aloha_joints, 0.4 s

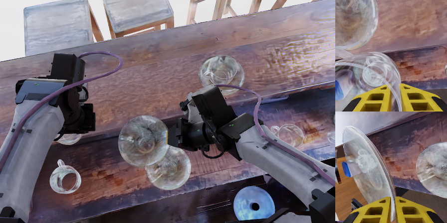R joints 27 87 45 -20 -33 42, 251 -9 215, 11 67 -74, -6 -74 -67, 3. L joints -8 90 71 -65 -8 -7, 297 223 264, 14 13 -98, 0 -99 -13, 7. Camera 50 17 940, 36 -3 -93, -8 -100 0
[-0.134, 1.563, 1.240, -1.131, -0.147, -0.116, 0.07, 0.477, 1.515, 0.786, -0.347, -0.572, 0.725, 0.03]

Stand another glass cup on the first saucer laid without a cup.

[0.024, 1.970, 1.690, -1.272, -0.226, -0.702, 0.00, 0.516, 1.923, 1.198, -0.212, -0.565, 0.945, 0.00]
